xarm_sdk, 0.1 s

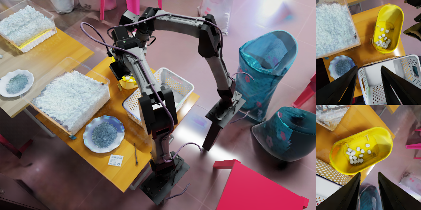R 454 -74 192, 36 2 -93, 67 -71 24, 36. L 368 78 244, 41 -8 -91, -20 -98 -1, 49. Camera -156 429 961, 36 -39 -84, -74 -68 0
right.set_servo_cartesian([454.1, -74.0, 192.0, 165.6, -15.3, 47.3])
right.set_gripper_position(346)
left.set_servo_cartesian([367.9, 78.1, 243.9, -179.5, -24.9, -11.9])
left.set_gripper_position(462)

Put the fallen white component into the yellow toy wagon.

right.set_servo_cartesian([446.7, -72.2, 213.9, 165.0, -16.7, 47.4])
right.set_gripper_position(356)
left.set_servo_cartesian([367.9, 78.1, 243.9, -179.5, -24.9, -11.8])
left.set_gripper_position(466)
